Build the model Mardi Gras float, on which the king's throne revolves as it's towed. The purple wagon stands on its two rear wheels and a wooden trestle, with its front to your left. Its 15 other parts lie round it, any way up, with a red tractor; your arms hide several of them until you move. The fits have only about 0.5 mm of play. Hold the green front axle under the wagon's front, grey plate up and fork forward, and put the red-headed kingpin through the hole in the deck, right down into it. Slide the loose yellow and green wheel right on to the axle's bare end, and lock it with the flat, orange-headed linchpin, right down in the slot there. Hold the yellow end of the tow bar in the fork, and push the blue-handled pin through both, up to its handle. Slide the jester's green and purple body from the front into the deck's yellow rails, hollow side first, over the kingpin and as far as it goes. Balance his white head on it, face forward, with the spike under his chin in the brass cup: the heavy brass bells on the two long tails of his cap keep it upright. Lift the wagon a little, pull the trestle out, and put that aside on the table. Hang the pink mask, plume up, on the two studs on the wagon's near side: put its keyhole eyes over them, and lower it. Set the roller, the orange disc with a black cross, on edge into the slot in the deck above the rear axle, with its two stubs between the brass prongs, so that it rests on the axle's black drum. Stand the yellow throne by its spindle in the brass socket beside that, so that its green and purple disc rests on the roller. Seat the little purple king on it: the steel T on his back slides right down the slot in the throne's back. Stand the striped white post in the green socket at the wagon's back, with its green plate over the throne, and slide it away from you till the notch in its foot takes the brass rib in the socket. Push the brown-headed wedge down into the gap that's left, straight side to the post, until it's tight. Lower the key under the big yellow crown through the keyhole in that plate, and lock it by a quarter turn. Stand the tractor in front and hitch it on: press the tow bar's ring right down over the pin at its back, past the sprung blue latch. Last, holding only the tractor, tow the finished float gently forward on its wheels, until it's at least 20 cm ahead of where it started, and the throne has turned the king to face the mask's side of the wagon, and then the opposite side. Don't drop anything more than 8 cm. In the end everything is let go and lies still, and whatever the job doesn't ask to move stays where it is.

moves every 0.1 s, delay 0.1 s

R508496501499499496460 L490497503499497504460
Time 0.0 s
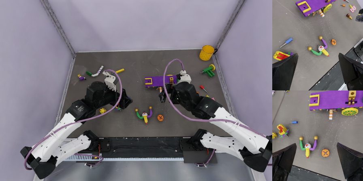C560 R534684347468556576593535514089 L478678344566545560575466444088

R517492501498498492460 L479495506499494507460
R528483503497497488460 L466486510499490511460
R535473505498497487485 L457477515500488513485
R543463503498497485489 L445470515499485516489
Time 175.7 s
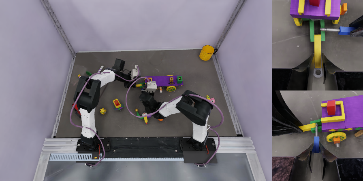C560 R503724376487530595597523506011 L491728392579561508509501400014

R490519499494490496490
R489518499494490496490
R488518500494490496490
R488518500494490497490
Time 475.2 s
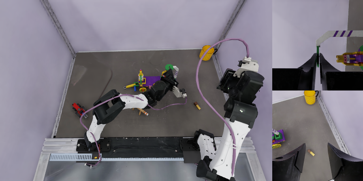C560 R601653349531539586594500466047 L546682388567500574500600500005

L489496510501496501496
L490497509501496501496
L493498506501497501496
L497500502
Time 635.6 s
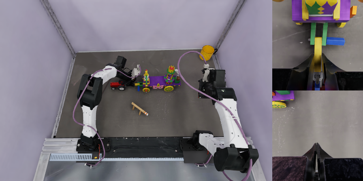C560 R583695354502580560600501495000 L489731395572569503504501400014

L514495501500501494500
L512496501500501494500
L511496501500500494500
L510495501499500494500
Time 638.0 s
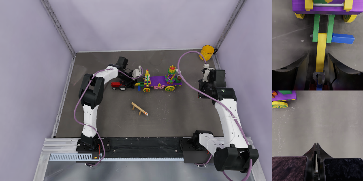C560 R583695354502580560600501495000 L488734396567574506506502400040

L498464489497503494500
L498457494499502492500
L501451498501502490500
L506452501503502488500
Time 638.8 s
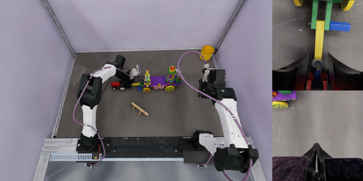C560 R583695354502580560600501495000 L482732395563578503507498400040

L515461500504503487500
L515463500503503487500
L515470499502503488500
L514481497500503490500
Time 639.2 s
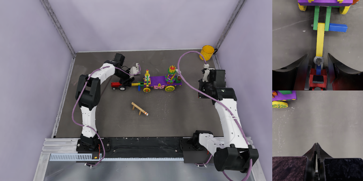C560 R583695354502580560600501495000 L483726396565576506507503400040

L511493494497503492500
L509501493496502494500
L506502495497502496500
L504504496498501498500
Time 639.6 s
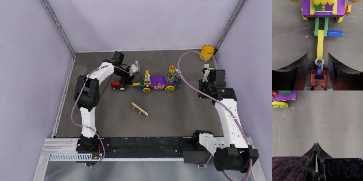C560 R583695354502580560600501495000 L485721396570571505505503400040

L502505498
L500506499
L499506499
L499506499
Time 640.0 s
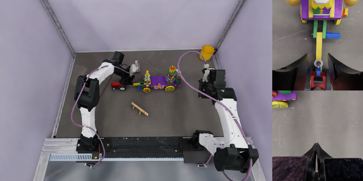C560 R583695354502580560600501495000 L486721395572569504504502400040

L499506499
L499506499
L499506499
L499506499
L499505499
L500504500
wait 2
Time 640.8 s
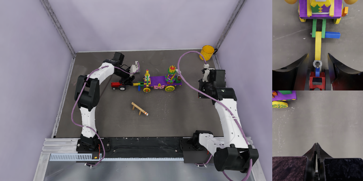C560 R583695354502580560600501495000 L486722395572570504504501400040

hold
hold
hold
L494498498499500501509
L490496496498500502509
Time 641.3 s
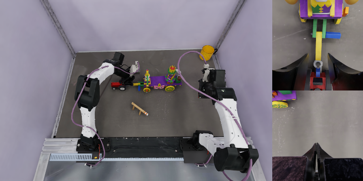C560 R583695354502580560600501495000 L486722395572570504504501400040

L483493494497500505507
L477490493497500508500
L465484493498499514500
L457478495500500520500
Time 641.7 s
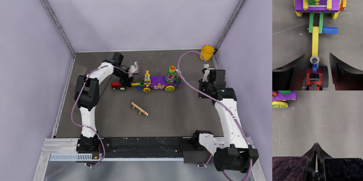C560 R583695354502580560600501495000 L483723393569573501505497400048

L446474495500501528500
L438471494500503535500
L436474496501505536500
L436482497500507535500
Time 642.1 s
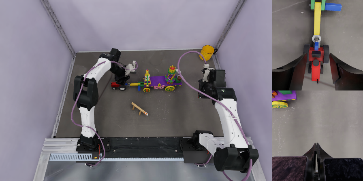C560 R583695354502580560600501495000 L471717394550586503505500400048

L446497498499505525500
L456507502499503517500
L473511499498502509500
L487512497498502505500
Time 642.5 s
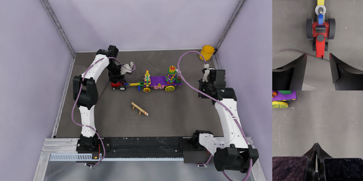C560 R583695354502580560600501495000 L458716396531595503502503400048

L495510494497502503500
L497507495498502502500
L497502498
L498500499
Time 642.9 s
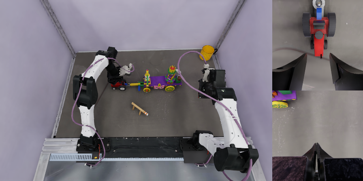C560 R583695354502580560600501495000 L455719395529596501502501400048

L498499499
L498499498
L498499498
L498499498
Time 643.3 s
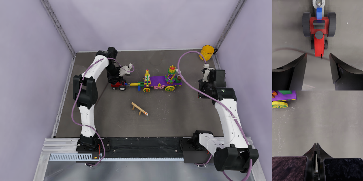C560 R583695354502580560600501495000 L455719395528596501501501400048

L498499498
L499499498
hold
hold
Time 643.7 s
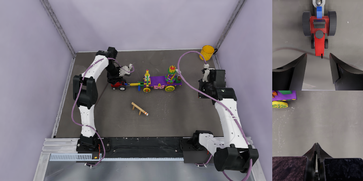C560 R583695354502580560600501495000 L455719395528596501500501400048

L502505500
L504511501501499499500
L505515502
L507517503
L509515506503499499500
L510515506503499499500
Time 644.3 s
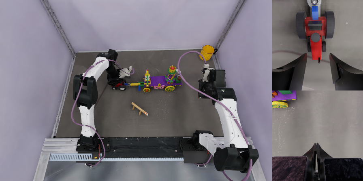C560 R583695354502580560600501495000 L455723394527596500500499400048

L510515503
L509514501500499499500
L507510501
L507506502
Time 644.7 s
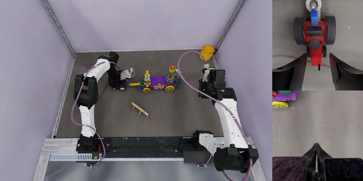C560 R583695354502580560600501495000 L456727393527596500500500400048

L506505502
L506504501
L506504501
L506505501
L505504501
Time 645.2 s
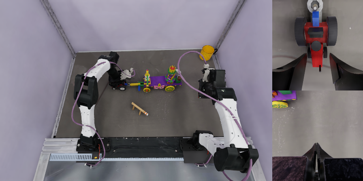C560 R583695354502580560600501495000 L456727394527596501500501400048

L504503500
L502501500
hold
hold
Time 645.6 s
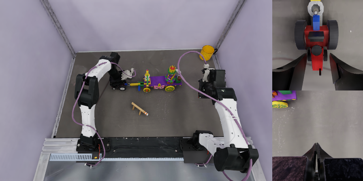C560 R583695354502580560600501495000 L457729394527596500501500400048

hold
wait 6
L501498500500501500460
L501498500500501500460
L501498500500501500462
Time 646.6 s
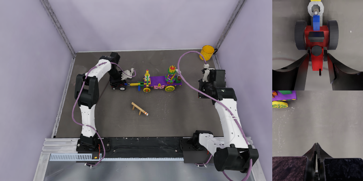C560 R583695354502580560600501495000 L457729394528596501501500400031

L500499501500500500477
L500499501500500500477
L500499501500500500477
L497499501
L493499501
L487499500500501500490
L482500500
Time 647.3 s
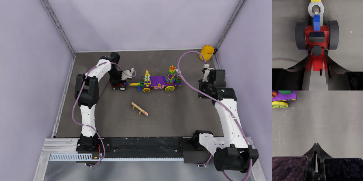C560 R583695354502580560600501495000 L457729394528596501501501400024

L476500499
L470500499
L465500499
L464500499
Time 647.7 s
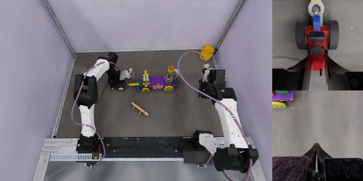C560 R583695354502580560600501495000 L455729394529596500500500400024

L465500499
L467500498
L469499498
L470499498
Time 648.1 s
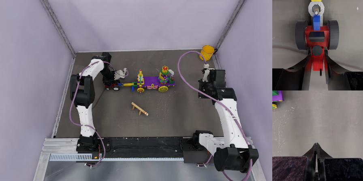C560 R583695354502580560600501495000 L445729394528596500501500400024

L470499498
L469499498
L469499498
L468499498
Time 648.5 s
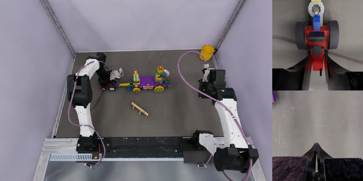C560 R583695354502580560600501495000 L438729394528596500501499400024

L469499498
L469499498
L470498498
L470498498
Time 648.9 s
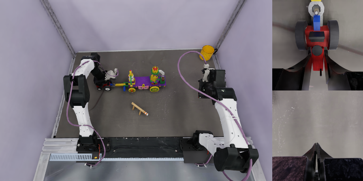C560 R583695354502580560600501495000 L430729394528596500501500400024

L470498498
L470498498
L470498498
L470498498
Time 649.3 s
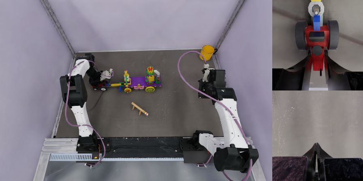C560 R583695354502580560600501495000 L422729394528596501501500400024

L470497499
L470497499499502501490
L470497499
L470497498
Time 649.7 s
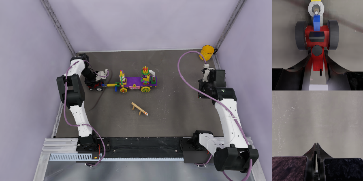C560 R583695354502580560600501495000 L415729394528596500500500400024

L469497499
L469497499
L468497499
L468497498
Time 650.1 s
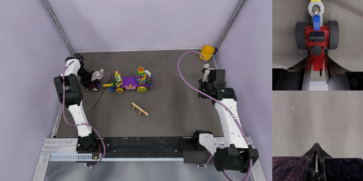C560 R583695354502580560600501495000 L408729394529596500500500400024

L469496498
L469496498
L469496498
L468496498
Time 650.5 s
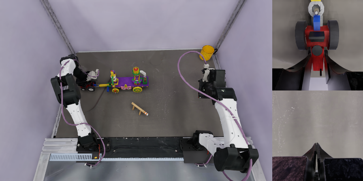C560 R583695354502580560600501495000 L402729394529596500500500400024

L468496498
L467496498
L467496498
L467495498
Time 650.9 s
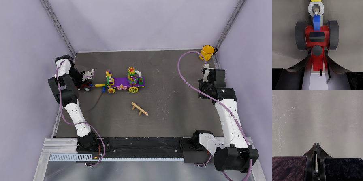C560 R583695354502580560600501495000 L393729394530596500500500400024

L467496497
L467496497
L469496498500501503490
L471496498500500503490
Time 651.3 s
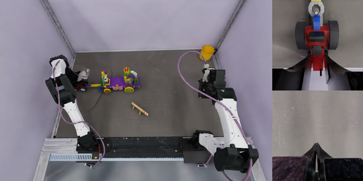C560 R583695354502580560600501495000 L386729394530595500500500400024

L476497498500500503490
L480498499
L485498498
L489497498
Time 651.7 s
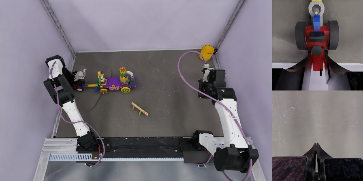C560 R583695354502580560600501495000 L381729394529596501502500400024

L492498498
L492497499
L492498499
L492497499
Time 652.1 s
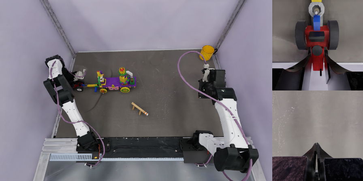C560 R583695354502580560600501495000 L380729394529596501501500400024

L492498499
L494498499
L495498499
L496498499
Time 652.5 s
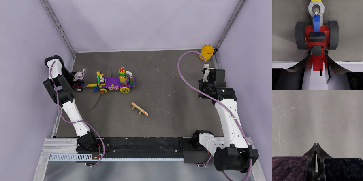C560 R583695354502580560600501495000 L379729394529596500500500400024

L497498499
L498498499
L499498499
L499498499
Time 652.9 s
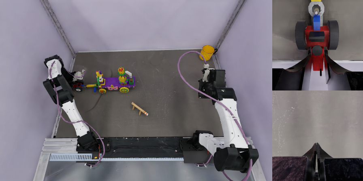C560 R583695354502580560600501495000 L379729394528596500500500400024

L500498500
L500498499
L500498500
L500498500
L500498500
L500498500
L500498500
L501498500
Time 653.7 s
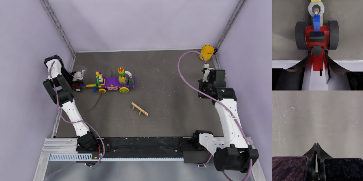C560 R583695354502580560600501495000 L378729394528596500500500400024

L502498500
L502499500
L502499500
L503499500
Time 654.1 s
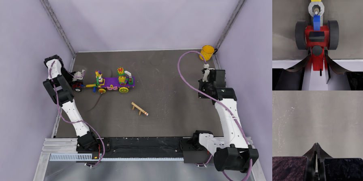C560 R583695354502580560600501495000 L378729393527596500500500400024

L502499500
L502499500
L499499500500500500514
L496499499500500501513
L497499499500500500513
L497502499
L498504497
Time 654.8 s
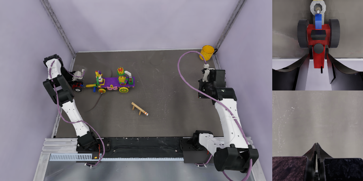C560 R583695354502580560600501495000 L378728394526596501500501400036

L498504497
L499505497
L499505496
L502500495498500499500
L504496495
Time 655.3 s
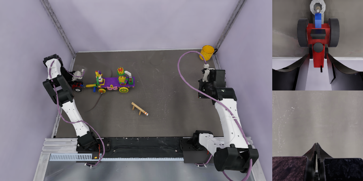C560 R583695354502580560600501495000 L377727394526596501500501400036

L505490495
L505485497498498500500
L506478499499492502500
L508475499500486504500
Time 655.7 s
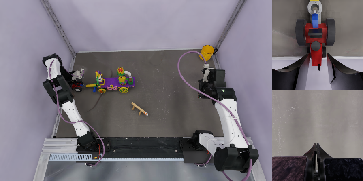C560 R583695354502580560600501495000 L378725393527596500502499400036

L515470494501476507500
L523465492502468509500
L536460486505460509500
L541458485508454509500
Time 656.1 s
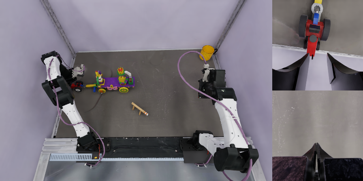C560 R583695354502580560600501495000 L381715389521598505523500403036

L544462480511450506500
L543465479514448504500
L543474477516449500500
L543480477518449498500
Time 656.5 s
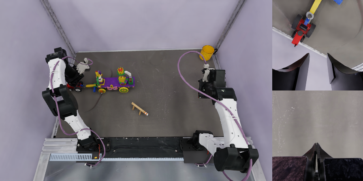C560 R583695354502580560600501495000 L396700379510597520561510421036

L542487477519450494500
L540491479521451491500
L538496481522453488500
L536499483523456485500
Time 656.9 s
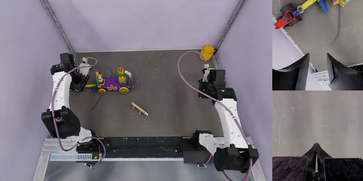C560 R583695354502580560600501495000 L409693366501593537589516457036

L531502488521463485500
L526503492519468486500
L519504499516476488500
L515506503513482490500
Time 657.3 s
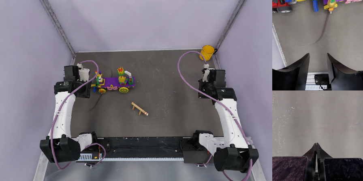C560 R583695354502580560600501495000 L419692355498585553599508491036

L510506507510488494500
L507506508508492496500
L504505512506496498500
L501505513504497500500
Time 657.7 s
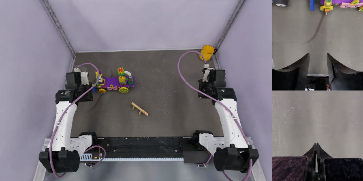C560 R583695354502580560600501495000 L423693352498581559600501503036

L500504515504499501500
L500505515504499501500
L500504515504500501500
L500505515503500501500
